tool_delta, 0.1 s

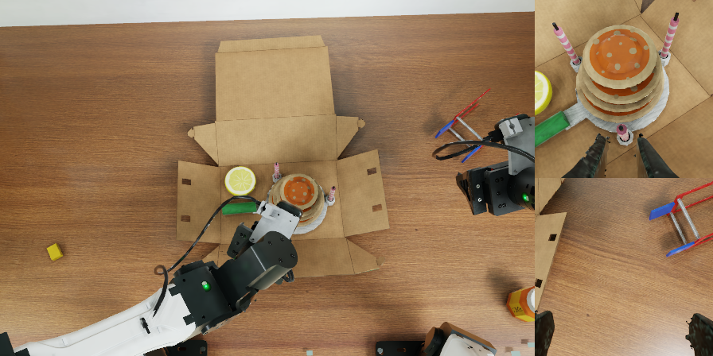R 324 662 261, -16 83 54, 96 2 26, 82. L -7 756 198, 34 67 66, 87 5 -49, 20. Camera 867, -3 93 36, 100 3 0

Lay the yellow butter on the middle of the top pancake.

R500500500500500500499 L514491477501501495524
